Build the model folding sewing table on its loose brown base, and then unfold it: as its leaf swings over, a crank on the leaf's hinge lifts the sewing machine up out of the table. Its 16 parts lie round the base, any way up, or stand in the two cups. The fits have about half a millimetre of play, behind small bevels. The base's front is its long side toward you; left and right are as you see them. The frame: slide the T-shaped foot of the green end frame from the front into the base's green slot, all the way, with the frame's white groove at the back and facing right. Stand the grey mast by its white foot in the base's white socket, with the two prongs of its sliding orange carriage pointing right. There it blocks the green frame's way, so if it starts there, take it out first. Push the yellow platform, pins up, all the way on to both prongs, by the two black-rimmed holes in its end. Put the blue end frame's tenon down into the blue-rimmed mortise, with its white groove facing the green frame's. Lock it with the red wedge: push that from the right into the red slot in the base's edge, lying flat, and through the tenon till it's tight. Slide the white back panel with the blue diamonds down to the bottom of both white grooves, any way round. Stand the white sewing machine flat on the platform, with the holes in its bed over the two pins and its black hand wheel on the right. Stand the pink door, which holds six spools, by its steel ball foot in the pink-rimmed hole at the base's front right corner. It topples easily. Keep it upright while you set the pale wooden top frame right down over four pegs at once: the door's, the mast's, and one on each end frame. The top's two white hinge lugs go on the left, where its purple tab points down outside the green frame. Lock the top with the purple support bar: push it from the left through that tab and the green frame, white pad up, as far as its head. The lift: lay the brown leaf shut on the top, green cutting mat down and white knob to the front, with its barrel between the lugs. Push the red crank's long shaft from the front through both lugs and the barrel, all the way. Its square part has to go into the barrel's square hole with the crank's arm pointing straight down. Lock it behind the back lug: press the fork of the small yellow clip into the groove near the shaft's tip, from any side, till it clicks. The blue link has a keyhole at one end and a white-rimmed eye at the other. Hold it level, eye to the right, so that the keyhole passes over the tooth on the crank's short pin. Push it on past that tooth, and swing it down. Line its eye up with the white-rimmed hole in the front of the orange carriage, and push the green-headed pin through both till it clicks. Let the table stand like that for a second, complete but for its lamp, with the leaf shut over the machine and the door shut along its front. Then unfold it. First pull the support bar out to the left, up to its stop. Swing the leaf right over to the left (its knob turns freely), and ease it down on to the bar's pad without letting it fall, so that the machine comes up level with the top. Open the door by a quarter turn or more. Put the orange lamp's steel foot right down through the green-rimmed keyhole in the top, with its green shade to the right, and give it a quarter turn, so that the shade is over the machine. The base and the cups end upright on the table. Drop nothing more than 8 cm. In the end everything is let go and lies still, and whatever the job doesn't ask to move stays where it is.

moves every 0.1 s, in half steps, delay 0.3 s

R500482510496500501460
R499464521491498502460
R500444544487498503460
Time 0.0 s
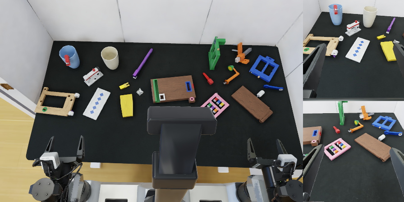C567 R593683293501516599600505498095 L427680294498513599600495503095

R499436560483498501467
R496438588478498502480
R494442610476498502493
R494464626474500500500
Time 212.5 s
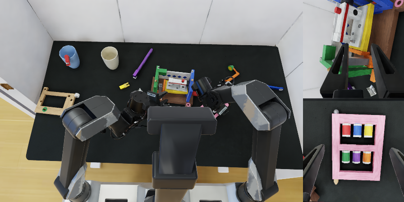C567 R572731346537586535568500426094 L513705344565543563509578438033

R505518503
R504514502
R504514502
R505514503
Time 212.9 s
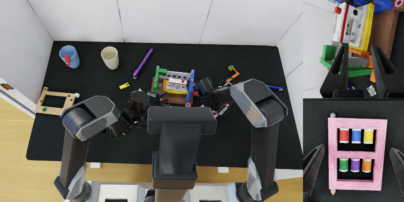C567 R573734347538586535567500426094 L513705344565543563509578438033

R505514503
R504510502
R502506499
hold
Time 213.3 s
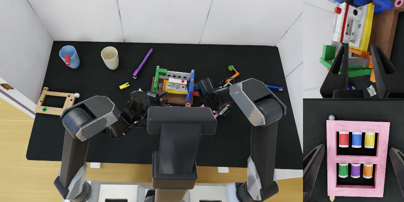C567 R574736348538586535567500426094 L513705344565543563509578438033

hold
hold
hold
R500502500500500500460
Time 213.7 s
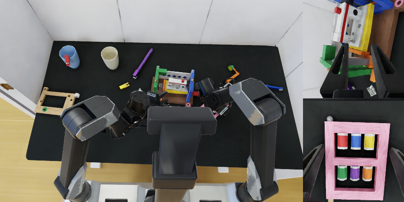C567 R574736348538586535567500426094 L513705344565543563509578438033

R500500500500500500460
R500500500500500500460
R500500500500500500460
R500500500500500500460
hold
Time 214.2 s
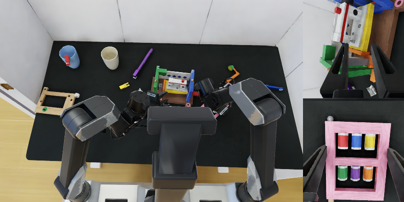C567 R574737348538586535567500426084 L513705344565543563509578438033

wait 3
L491512505490494498500
L480522511480488498500
L476542486464490503500
L477552459455494505500
L473548422446500510500
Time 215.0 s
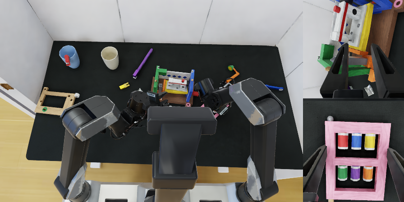C567 R574737348538586535567500426083 L511709343562550561512571430033

L467546398440504515500
L455524397441500517500
L444508409444494520500
L433480449454478519500
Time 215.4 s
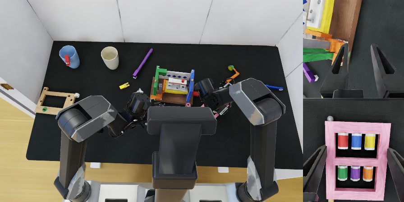C567 R574737348538586535567500426083 L505720329556572540508543410033

L425464483463464517500
L422450527476448514500
L420446554486438514500
L423446573496436511500
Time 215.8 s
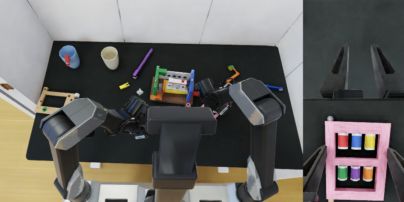C567 R574737348538586535567500426083 L489720316538591515523506403033

L423448580500436510500
L420454580503434507500
L420458580506432508500
L417462575509434508500
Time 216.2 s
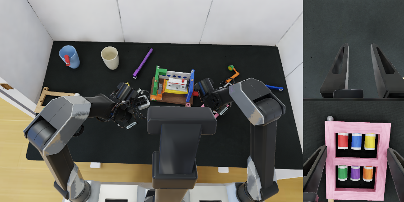C567 R574737348538586535567500426083 L473711329520595523563505423033

L415464573511434507500
L412470566511434507500
L411474562512434506500
L410480554514434504500
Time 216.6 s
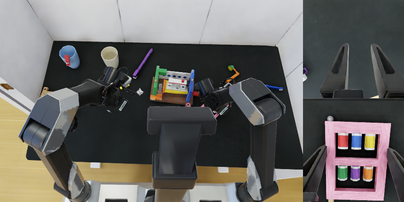C567 R574737348538586535567500426083 L456704343501594534592513462033

L409484550514436504500
L411490543514436504500
L411492539515436503500
L411500533515436503500
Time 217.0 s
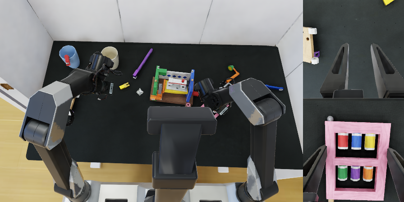C567 R574737348538586535567500426083 L438700354480590539598517510033

L410506529515434503500
L414518521515436503500
L417526515515436503500
L422540509517436502500
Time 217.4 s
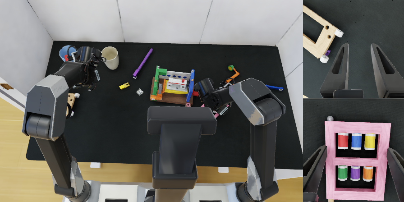C567 R574737348538586535567500426083 L423699360463586537585515551033

L424550505517438502500
L432570493513442500500
L441582484510444500500
L457586478503456500500
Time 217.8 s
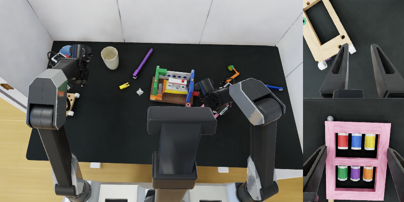C567 R574737348538586535567500426083 L406707361446580525548504588033

L468584477499466498500
L478566482499480498500
L483550488497490500500
L492526493
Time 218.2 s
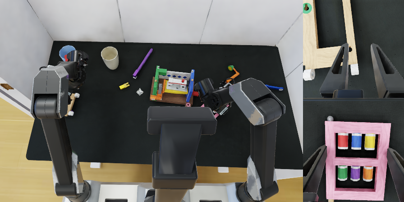C567 R574737348538586535567500426083 L399720359442580514521499598033

L496510498
hold
hold
hold
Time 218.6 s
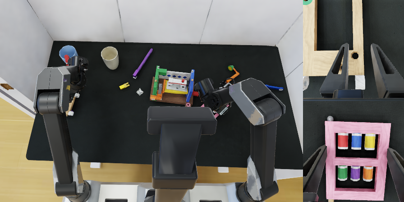C567 R574737348538586535567500426083 L397726357441580510517500598033

L487514500
L478526502
L479526496
L485524497
L487520500
L487518500
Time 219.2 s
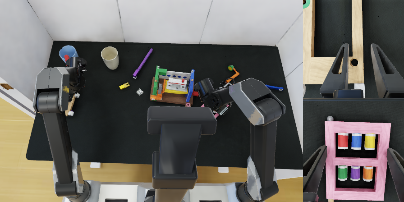C567 R574737348538586535567500426083 L393730358441580510517499599033

L490516500
L493514501
L493514501
L492514499
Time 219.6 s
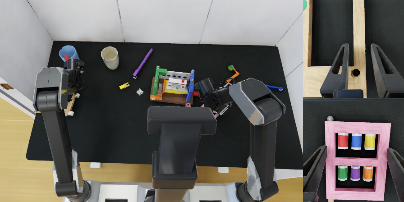C567 R574737348538586535567500426083 L391733358441580510516499599033

L492512499
L496508498
L499504498
hold
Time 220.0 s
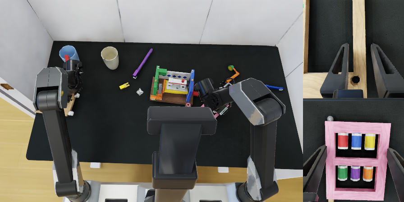C567 R574737348538586535567500426083 L390735358441580510517500599033

hold
L500502500502500499466
L500500500502498499466
L499500498500498500481
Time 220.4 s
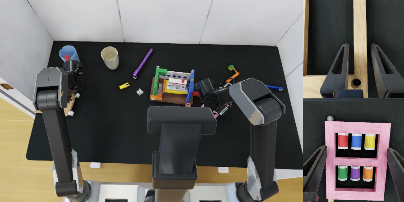C567 R574737348538586535567500426083 L390735358441580510516500599033

L500500500500500500484
L500500500500500500484
L500500500500500500484
hold
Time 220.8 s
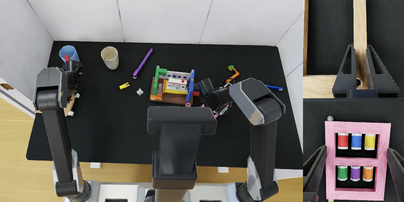C567 R574737348538586534567500426083 L390735358441580510516499599016

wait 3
R497482500
R496462501
R500438497499492496490
R503422500501486492490
R507424489495472481490
R508430481490460472490
R507438477486452467490
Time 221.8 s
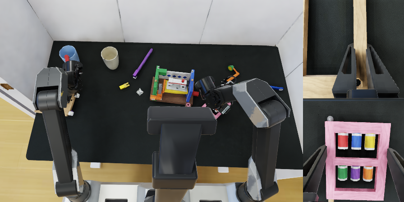C567 R576726346540585534573494432083 L390735358441580510516499599016

R504442476485448466490
R504448476484448467490
R500452477482448468490
R496456480484450467490
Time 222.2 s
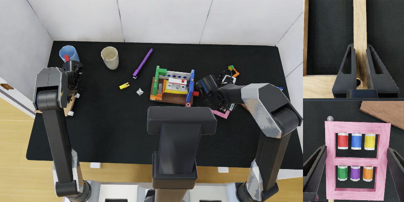C567 R577715343546579541587468463083 L390735358441580510516499599016

R495460481482450465490
R491464482481448467490
R487466484482448468490
R484468487483448470490
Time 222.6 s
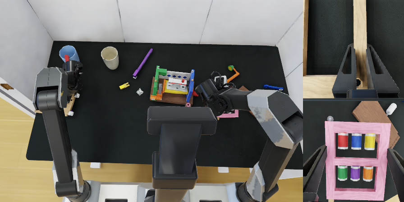C567 R577708340548574547585447497083 L390735358441580510516499599016

R481472489483448470490
R477474490485448469490
R472476491485448469490
R469480494485448469490
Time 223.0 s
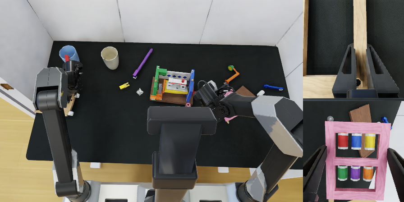C567 R574702337546571554563431537084 L390735358441580510516499599016

R466482496486448470490
R462484497486446470490
R458486498489446470490
R453490499489448470490
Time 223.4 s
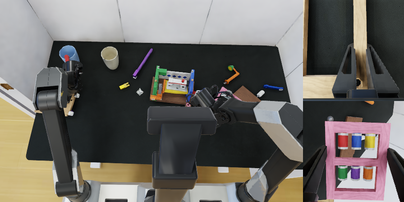C567 R568699336540568562525427564084 L390735358441580510516499599016

R448494499490446469490
R443498502492446468490
R440502502493446469490
R437506505495446468490
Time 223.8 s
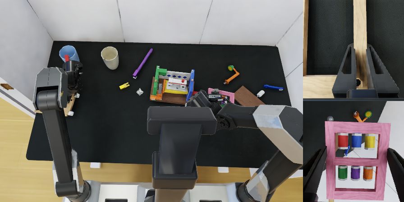C567 R559697336529566569480433572084 L390735358441580510516499599016

R435508506496446467490
R432514508500448464490
R432518511502450465490
R436528516504454461490
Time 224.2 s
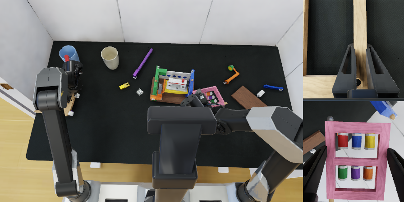C567 R545698338515563576433450555084 L390735358441580510516499599016

R441536519507456458490
R458550521508466455490
R475558523509474457490
R492562519507484461490
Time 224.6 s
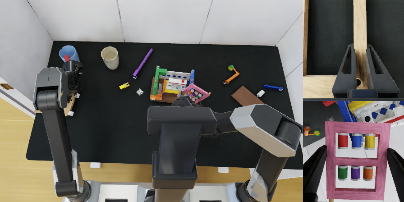C567 R533702342507558581409470529084 L390735358441580510516499599016

R505562516505492468490
R509552511504498479490
R509542505502500490490
R506522501 L500480500
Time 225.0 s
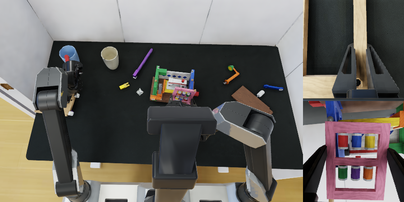C567 R529713346509552585401496513084 L390735358441580510516499599016

R504506499 L500462500
R500496500 L505434509502504499490
R500496500 L506412521506508501490
R500496500 L525390537507526499490
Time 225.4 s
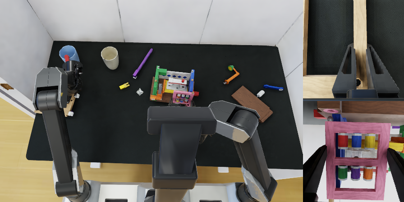C567 R531719346512551585401501513084 L390733357442581508517502599016

R500496500 L543378547507542497490
R500496500 L566372552508556494490
L579374550506564495490
L588386539506566498490
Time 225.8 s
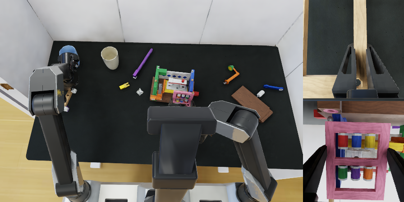C567 R531719346512551585401500513084 L394717361446582517533502594016

L595396531504566499490
L599410520502568499490
L599418518504568499490
L600430509504568499490
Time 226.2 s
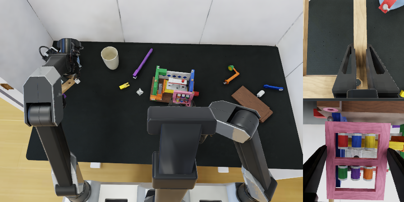C567 R531719346512550586401500513084 L411698369462584538573502568016

L603436504503568500490
L604446498501568502490
L604452495503568500490
L605462490502568499490
